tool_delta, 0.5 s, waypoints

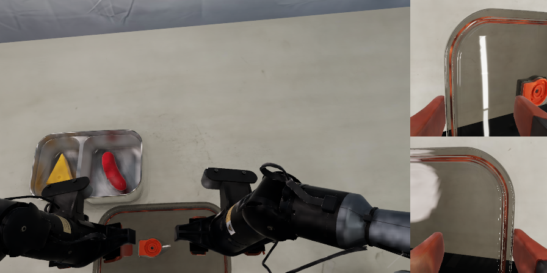R 15 626 153, -30 95 2, 95 29 6, 60. L -158 619 140, 32 94 8, 94 -33 6, 60. Camera 729, 0 87 50, 100 0 0

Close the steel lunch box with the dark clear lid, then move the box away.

R539456490505504499499 L539480478499501500501
